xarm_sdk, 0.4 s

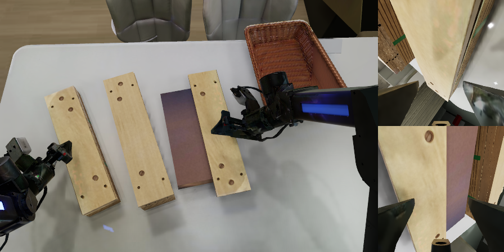R 419 -137 109, 16 64 -75, 4 76 65, 75. L 476 301 80, 74 -30 -60, -17 78 -60, 66. Camera 173 13 800, 38 -8 -92, -21 -98 0
right.set_servo_cartesian([419.2, -136.9, 109.1, 138.9, 5.6, 172.3])
right.set_gripper_position(758)
left.set_servo_cartesian([475.7, 300.7, 80.3, -134.8, 31.6, -139.8])
left.set_gripper_position(668)

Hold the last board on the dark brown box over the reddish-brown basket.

right.set_servo_cartesian([397.2, -170.6, 104.4, 128.3, 5.2, 171.6])
right.set_gripper_position(767)
left.set_servo_cartesian([474.3, 293.6, 72.3, -137.3, 31.0, -140.1])
left.set_gripper_position(671)
